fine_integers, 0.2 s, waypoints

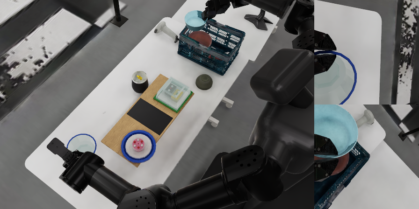R 530 -568 236, 37 -26 -89, -71 -70 -9, 5. L 646 388 127, 57 -14 -81, -8 -99 12, 8. Camera 91 552 1332, 28 -42 -86, -83 -55 0
53040,-56765,23629,27248,-11752,6968,474,64623,38804,12666,28662,-654,9012,764

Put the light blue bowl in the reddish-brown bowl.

50114,-59519,22024,27063,-11702,6862,0,64611,38784,12645,28656,-660,9025,0
